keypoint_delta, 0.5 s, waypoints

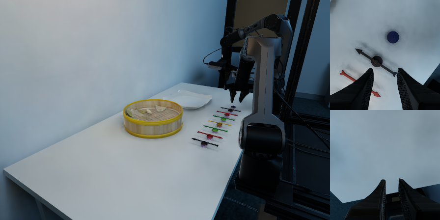R 364 288 1190, 12 98 18, -70 -4 71, 20. L 347 326 918, -2 97 25, 100 1 3, 34. Camera 399, 0 38 92, 100 0 0

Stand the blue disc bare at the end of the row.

R500500500502500495496500502 L501498498501498504501499502
